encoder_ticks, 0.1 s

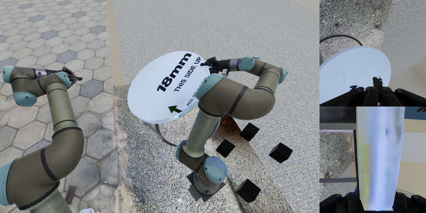R joints 19 -78 90 -73 -26 -44, 515 -607 656, 78 50 -37, 20 37 91, 47. L joints 87 -51 50 -104 -146 110, 791 120 698, 11 -84 -54, 83 -22 51, 1. Camera -69 118 1321, 53 -34 -77, -54 -84 0
2259,1165,3075,1219,1754,1548,47,3037,1471,2611,862,387,3299,1

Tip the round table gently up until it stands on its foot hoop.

2252,1178,3065,1241,1756,1524,32,3037,1471,2611,862,387,3299,0
